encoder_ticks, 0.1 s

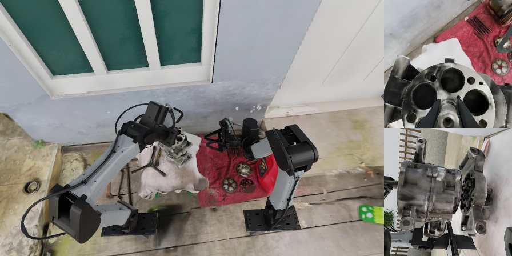R joints 13 108 34 55 -71 60, 304 -44 112, 8 99 -10, 20 -12 -97, 98. L joints -30 73 65 -45 3 4, 292 104 206, 50 -34 -79, -57 -82 -1, 13. Camera -154 36 900, 56 -1 -83, -3 -100 -1
2199,3277,2438,2675,1240,2736,98,1710,2878,2789,1538,2078,2098,13

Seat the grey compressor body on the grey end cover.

2199,3277,2439,2674,1240,2736,98,1733,2853,2740,1585,2106,2106,0
